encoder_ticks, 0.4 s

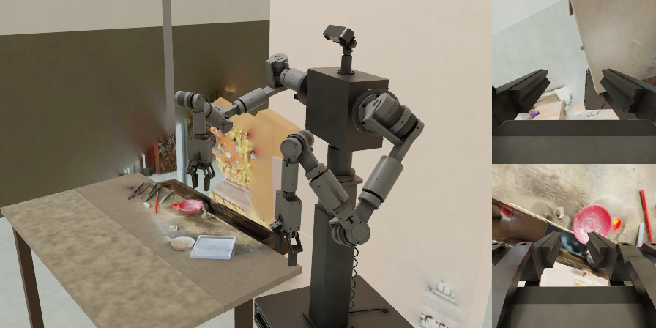R joints 165 -89 -107 -56 29 123 -4, 495 -125 114, 0 -1 -100, 70 -72 1, 40. L joints 50 69 -84 -111 -49 138 -50, 395 466 103, 0 -3 -100, 0 -100 3, 74. Camera 941 1613 861, -32 -88 -34, -94 34 0
3927,1031,827,1410,2379,3452,2001,40,2618,2827,1095,785,1488,3618,1475,74

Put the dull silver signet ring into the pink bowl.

3931,830,1194,1576,1907,3323,1732,42,2615,2826,1094,787,1487,3619,1476,74
